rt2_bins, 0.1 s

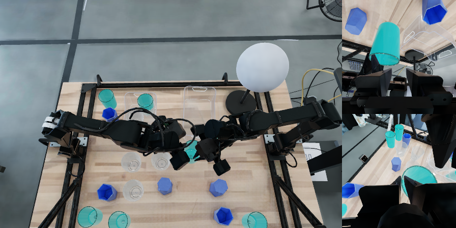R -86 -71 228, -27 60 -75, 89 45 4, 6. L -33 -18 268, 28 -65 -71, 89 45 -6, 28. Camera -285 20 1018, 43 0 -90, -1 -100 -1

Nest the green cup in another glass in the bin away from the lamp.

0 129 128 127 128 128 127 255 131 124 121 128 128 128 166
